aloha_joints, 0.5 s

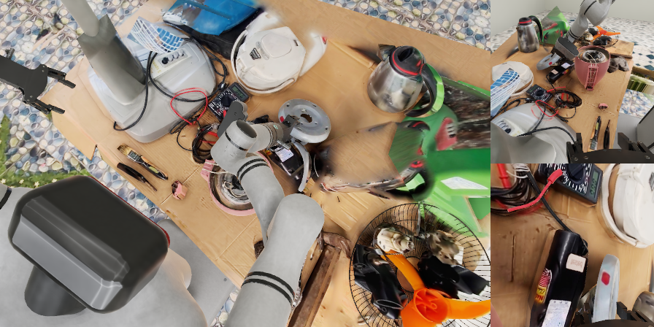R joints 72 118 -143 -47 -153 -65 166, 489 -80 95, 56 -16 -81, 83 4 56, 45. L joints 18 -46 94 75 40 85 -74, 199 361 285, 24 -66 -71, -94 -34 0, 59. Camera 158 -155 960, 20 14 -97, 57 -83 0
[0.306, -0.800, 1.649, 1.309, 0.705, 1.476, -1.285, 0.92, 1.250, 2.051, -2.504, -0.824, -2.663, -1.130, 2.906, 0.70]

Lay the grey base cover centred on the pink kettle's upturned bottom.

[0.306, -0.800, 1.649, 1.309, 0.705, 1.476, -1.285, 0.92, 1.276, 2.073, -2.530, -0.720, -2.627, -1.054, 2.890, 0.71]
